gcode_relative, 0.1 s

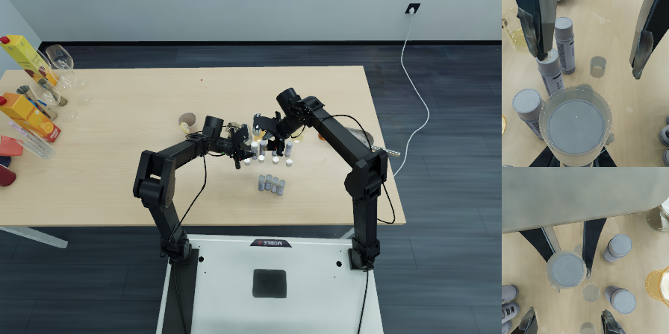R 359 21 155, -2 56 -83, 100 0 -2, 43. L 357 64 101, 14 -85 -51, -98 -17 2, 23. Camera -159 45 957, 47 3 -88, 3 -100 -1

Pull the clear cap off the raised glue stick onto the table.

T1 G91 G1 X0.4 Y8.6 Z-0.4 A0.1 B-0.1 C0.0 S44.0
T2 G91 G1 X-0.5 Y0.3 Z-1.0 A0.0 B0.4 C0.0 S0.0
